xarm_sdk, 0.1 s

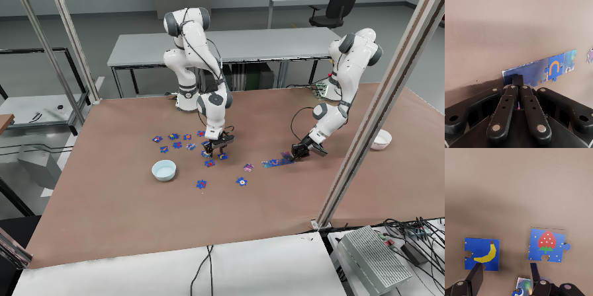R 510 -399 29, -1 -2 -100, 39 -92 2, 57. L 588 8 16, 1 -57 -82, 1 -82 57, 0. Camera 1492 -486 987, -73 9 -68, 12 99 0
right.set_servo_cartesian([509.9, -398.5, 29.0, 179.0, 1.0, 23.1])
right.set_gripper_position(557)
left.set_servo_cartesian([588.2, 7.9, 15.6, 145.6, -0.1, 1.0])
left.set_gripper_position(1)

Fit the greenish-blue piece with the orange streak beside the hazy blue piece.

right.set_servo_cartesian([489.1, -420.4, 35.1, 179.7, 0.1, 17.6])
right.set_gripper_position(554)
left.set_servo_cartesian([588.2, 6.1, 10.5, 145.4, 0.0, 0.9])
left.set_gripper_position(0)
